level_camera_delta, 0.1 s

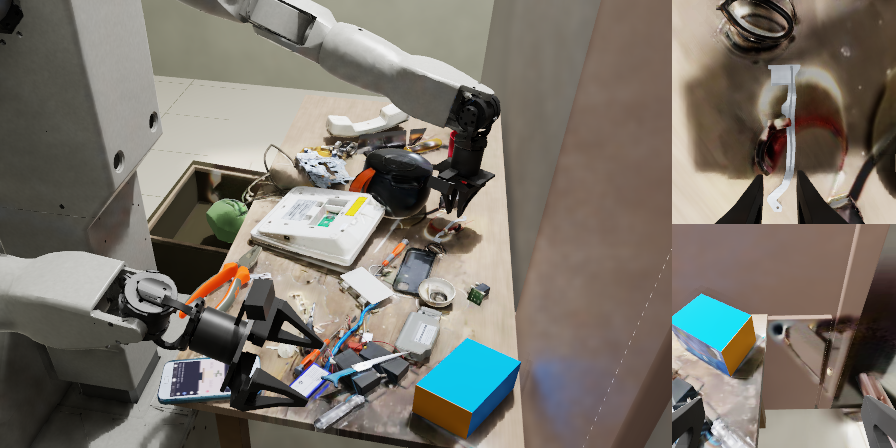R -26 612 504, 93 34 -16, -18 2 -98, 89. L 253 733 1013, -8 99 -11, -78 1 63, 19. Camera 777, 1 61 80, 100 -2 0

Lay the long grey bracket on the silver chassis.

R501498501 L497510496500501500501
